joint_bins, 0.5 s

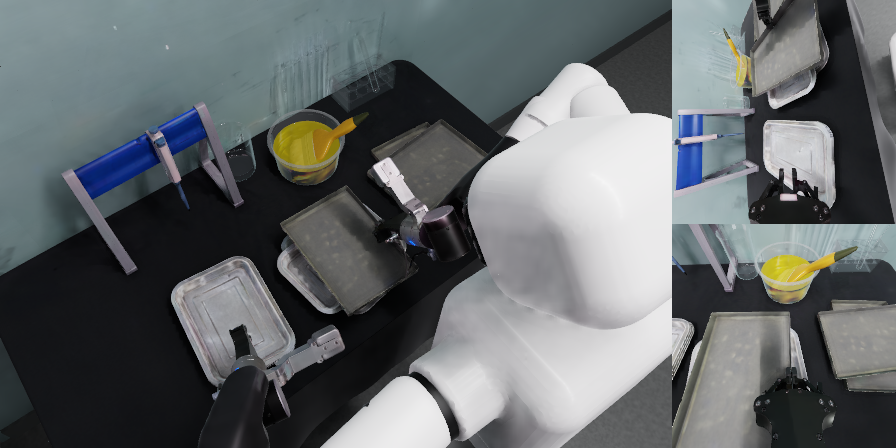R joints 86 29 -121 -119 120 -22 -76, 399 -73 84, 66 -1 -75, 0 -100 2, 2. L joints -72 99 115 -132 6 21 -2, 337 292 108, 69 -23 -68, -69 5 -72, 14. Camera -82 375 1103, 44 -31 -84, -57 -82 0

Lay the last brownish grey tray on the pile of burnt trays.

161 166 110 110 139 143 154 0 128 128 128 128 128 128 128 51
